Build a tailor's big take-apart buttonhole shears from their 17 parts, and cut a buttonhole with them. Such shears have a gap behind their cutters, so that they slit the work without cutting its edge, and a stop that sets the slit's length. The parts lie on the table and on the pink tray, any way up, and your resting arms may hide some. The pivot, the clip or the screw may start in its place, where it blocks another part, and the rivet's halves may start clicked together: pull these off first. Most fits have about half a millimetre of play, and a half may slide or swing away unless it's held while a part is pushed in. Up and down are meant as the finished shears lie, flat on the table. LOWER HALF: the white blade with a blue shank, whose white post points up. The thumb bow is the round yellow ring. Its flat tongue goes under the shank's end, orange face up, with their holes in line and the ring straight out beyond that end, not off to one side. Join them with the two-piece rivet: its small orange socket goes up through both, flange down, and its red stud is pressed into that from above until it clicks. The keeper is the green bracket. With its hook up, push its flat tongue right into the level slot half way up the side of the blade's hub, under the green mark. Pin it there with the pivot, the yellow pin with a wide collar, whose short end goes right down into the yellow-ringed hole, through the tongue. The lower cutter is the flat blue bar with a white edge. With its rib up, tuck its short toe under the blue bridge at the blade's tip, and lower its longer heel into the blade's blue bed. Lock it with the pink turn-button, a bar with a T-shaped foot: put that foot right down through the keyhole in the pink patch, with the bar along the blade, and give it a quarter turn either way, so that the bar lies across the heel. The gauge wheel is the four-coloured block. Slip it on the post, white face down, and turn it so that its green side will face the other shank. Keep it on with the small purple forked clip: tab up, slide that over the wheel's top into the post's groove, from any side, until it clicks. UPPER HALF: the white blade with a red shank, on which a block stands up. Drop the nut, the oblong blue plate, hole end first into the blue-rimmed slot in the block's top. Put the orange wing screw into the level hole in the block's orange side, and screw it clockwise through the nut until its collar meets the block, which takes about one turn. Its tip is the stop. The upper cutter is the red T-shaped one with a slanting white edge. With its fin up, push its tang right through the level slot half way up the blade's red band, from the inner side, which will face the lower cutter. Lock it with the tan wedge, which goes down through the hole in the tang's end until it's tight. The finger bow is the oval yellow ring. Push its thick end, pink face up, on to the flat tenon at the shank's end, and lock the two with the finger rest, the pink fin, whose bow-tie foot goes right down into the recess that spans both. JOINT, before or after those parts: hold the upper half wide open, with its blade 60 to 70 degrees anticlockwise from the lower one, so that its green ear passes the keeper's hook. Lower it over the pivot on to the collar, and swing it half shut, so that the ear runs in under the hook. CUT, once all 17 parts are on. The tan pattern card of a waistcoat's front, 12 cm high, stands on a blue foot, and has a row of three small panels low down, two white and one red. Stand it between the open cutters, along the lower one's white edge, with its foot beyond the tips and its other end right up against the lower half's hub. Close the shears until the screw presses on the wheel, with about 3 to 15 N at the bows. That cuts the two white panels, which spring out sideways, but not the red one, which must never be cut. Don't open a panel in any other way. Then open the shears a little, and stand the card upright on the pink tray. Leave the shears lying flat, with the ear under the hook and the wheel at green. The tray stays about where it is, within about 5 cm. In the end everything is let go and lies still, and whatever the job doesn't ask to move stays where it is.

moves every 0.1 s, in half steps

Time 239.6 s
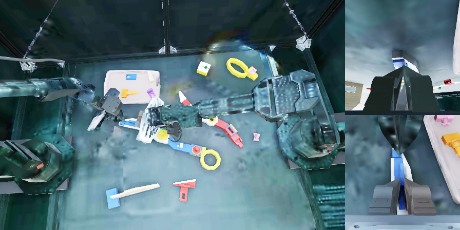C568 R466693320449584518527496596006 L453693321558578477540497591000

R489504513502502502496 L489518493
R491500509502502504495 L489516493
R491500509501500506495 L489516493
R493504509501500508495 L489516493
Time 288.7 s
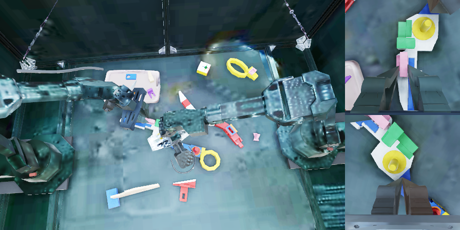C568 R497696304498600501589501545000 L476693324533594491473501404016

R510522497498504496500 L500510498497504506500
R510522497498504496500 L498506498
R510522497498504496500 L500502498500500500484
R510522497498504496500 L498502498500500500484
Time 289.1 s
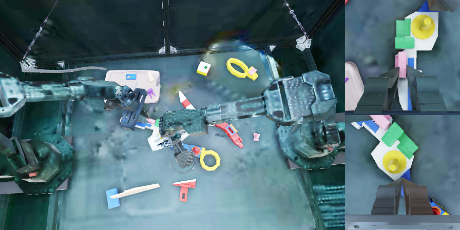C568 R497696304498600502589501545000 L476694324531594490472499404011

R510522497496504496500 L500500500500500500490
R510522497496504496500 L498500500500500500490
R511522495498504496500 L500500500500500500490
R511522495498504496500
R508520497
R510522497498504496500
R511522495498504496500
R508520497
R511522495498504496500
R511522495498504496500
R508520497
R510522497498504496500
R511522495498504496500
R511522495498504496500
R511522495498504496500
R510522497498504496500
R508520497498504496500
R508520497
R511522495498504496500 L496506500
R511522495498504496500 L494512499
R511522495498504496500 L492514499
R508520497498504496500 L492512497
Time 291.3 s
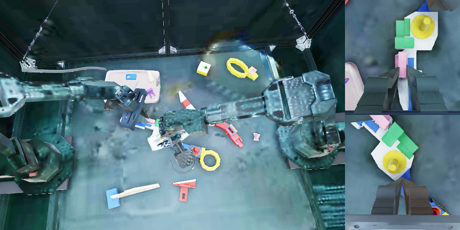C568 R497696304498600501589501545000 L476694324532594490471500404011

R508520497 L492514499
R510522497498504496500 L494512499
R511522495498504496500 L492512497
R511522495498504496500 L492512499
R511522495498504496500 L492512497
R511522495498504496500 L492512497
R511522495498504496500 L492514497
R508520497 L492512497
R508520497 L492512497
R511522495498504496500 L492512497
R511522495498504496500 L492512499
R511522495498504496500 L492512497
R511522495498504496500 L492512497
R511522495498504496500 L492512497
R508520497 L496510500500508502490
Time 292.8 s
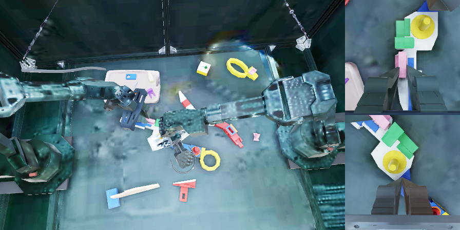C568 R497696304498600501589501545000 L476694324532594490470500405011

R508520497498504496500 L500506502500520502490
R511522495498504496500 L500506504500546502490
R511522495498504496500 L500506504500568502490
R510522497498504496500 L502506504498568502490
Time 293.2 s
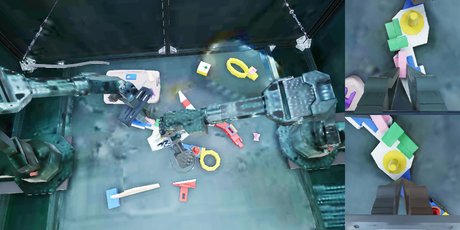C568 R497696304498600501589501545000 L477694324527594482442501419011

R508520497 L502506504498558502490
R511522495498504496500 L500506504498532502490
R511522495498504496500 L498506502500512502490
R510522497498504496500 L500506500
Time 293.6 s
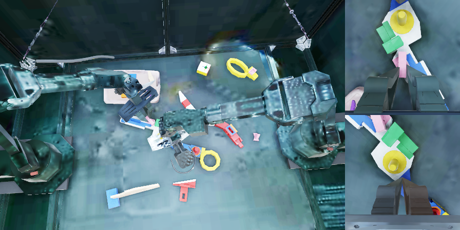C568 R497696304498600501589501545000 L477694324523594476428500431011

R510522497498504496500 L498506500
R508520497 L498506502
R508520497 L498506502
R511522495498504496500 L498506502
R511522495498504496500 L498506502
R511522495 L498506502
R508520497 L498506502
R508520497 L498506502
R511522495498504496500 L498506502
R511522495498504496500 L498506502
R510522497498504496500 L498506502
R511522495 L498506502
R508520497 L498506502
R508520497 L498506502
R511522495498504496500 L498506502
R511522495498504496500 L500506502500524500490
R508520497 L502506504500546500490
R508520497 L504506502500578502490
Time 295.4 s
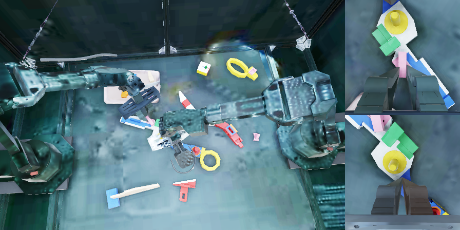C568 R497696304498600501589501545000 L478694325518594472415501447011

R510522497498504496500 L506506503502598502490
R511522495498504496500 L506506501502606502490
R511522495498504496500 L506506501502608502490
R511522495498504496500 L506506501502588502490
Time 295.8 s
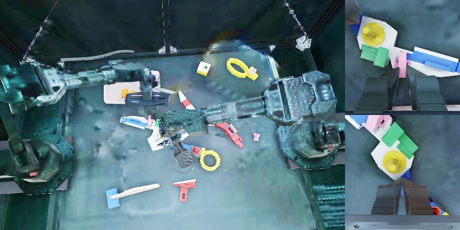C568 R497696304498600501589501545000 L479694324498594466400501508011

R510522497498504496500 L504506498502566502490
R511520495 L502506498502536502490
R508520497 L500506500502516502490
R508520497 L500506498
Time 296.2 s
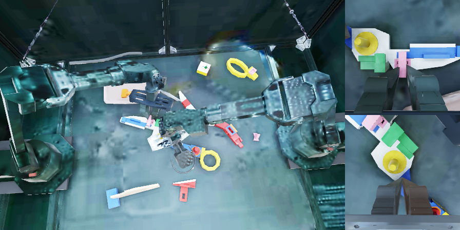C568 R497696304498600501589501545000 L480694324491594468404501529011

R511522495498504496500 L500506498
R511522495498504496500 L500506500
R508520497498504496500 L500506500
R511522495 L498506500
R511522495498504496500 L500506500
R511522495498504496500 L500506500
R508520497 L500506500
R510520497498504496500 L500506500
R511522495 L500506500
R511522495 L500506500
R511522495498504496500 L500506500
R511520495498504496500 L500506500
R510522497498504496500 L500506500
R504498496498502498500 L500506500502502500514
R498474496500500500500 L500506500502502500508
R518458500500504500500 L500504498502502500505
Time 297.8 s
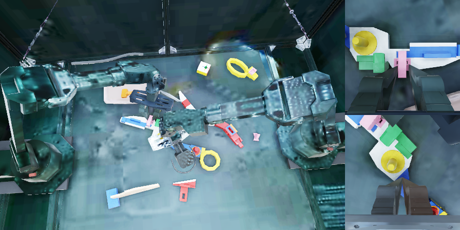C568 R498696304500600502589499545000 L479695324490594468404500530020

R532440505500508502500
R549432513498512504540 L500488500
R562438522498516504540 L502476502
R569446529498520504540 L502466504
